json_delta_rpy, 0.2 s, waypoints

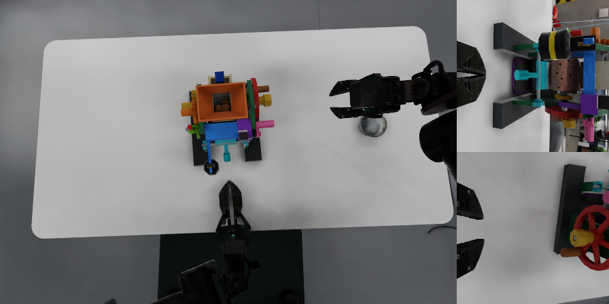R 534 -277 121, 22 42 -88, 96 5 27, 28. L 334 -4 26, 96 5 -29, 6 -100 0, 0. Camera 284 -8 867, 17 1 -99, -3 -100 -1

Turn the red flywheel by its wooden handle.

{"right": {"position": {"x": 3.8, "y": 33.1, "z": 4.6}, "rotation": {"roll": 5.2, "pitch": -2.2, "yaw": 1.9}, "grip": 0.29}, "left": {"position": {"x": -0.5, "y": 0.4, "z": 0.7}, "rotation": {"roll": 0.1, "pitch": 0.0, "yaw": -0.1}}}
